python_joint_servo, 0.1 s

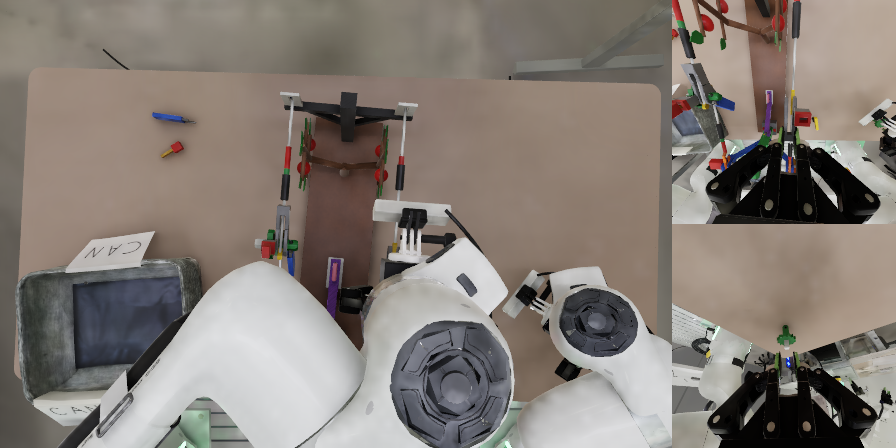R joints 17 -27 2 -154 -17 102 -28, 270 -399 97, -27 -41 -87, 83 -56 0, 25. L joints -47 7 -4 -92 1 100 -44, 376 -67 260, 1 -1 -100, -9 -100 1, 17. Camera 455 -8 852, 2 2 -100, -1 -100 -2
right.servo_j([0.295, -0.478, 0.037, -2.690, -0.304, 1.785, -0.484])
right.gripper.move(0.025)
left.servo_j([-0.829, 0.128, -0.066, -1.613, 0.016, 1.750, -0.771])
left.gripper.move(0.017)

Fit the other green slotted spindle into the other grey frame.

left.servo_j([-0.828, 0.130, -0.067, -1.623, 0.012, 1.766, -0.768])
left.gripper.move(0.000)
